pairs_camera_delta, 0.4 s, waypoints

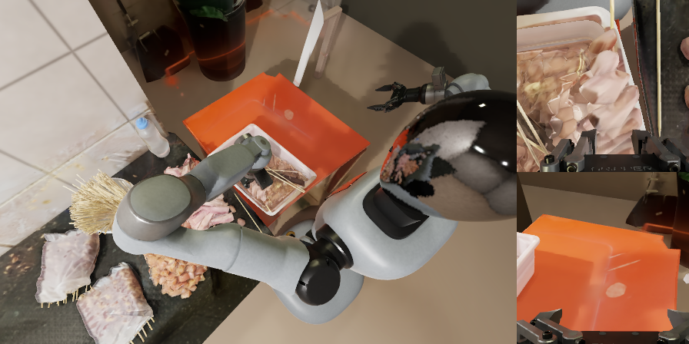R 451 -295 973, -72 -12 68, 49 -79 38, 102. L -23 51 964, -2 35 94, -84 50 -20, 35. Camera 1003, 0 -40 -92

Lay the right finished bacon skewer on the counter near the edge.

L: position x=-69 y=+108 z=-74 rotation rx=-1.7 ry=-13.6 rz=-23.6 grip=-35
